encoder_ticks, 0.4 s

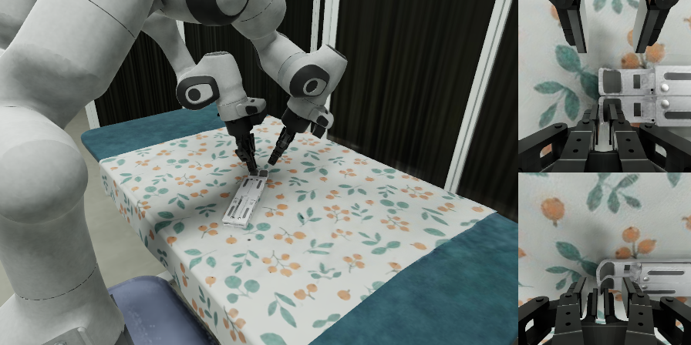R joints 9 42 8 -91 21 119 7, 593 6 72, -30 32 -90, -74 -67 1, 34. L joints 11 30 -25 -131 16 171 -22, 549 62 34, 19 -20 -96, -74 -68 0, 8. Camera 16 -750 528, 50 73 -47, 82 -57 0
2155,2521,2141,1007,2283,3398,2123,34,2172,2392,1766,557,2225,3997,1792,8

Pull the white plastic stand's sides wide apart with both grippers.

2158,2540,2141,1027,2298,3387,2117,34,2172,2392,1766,557,2225,3997,1793,0
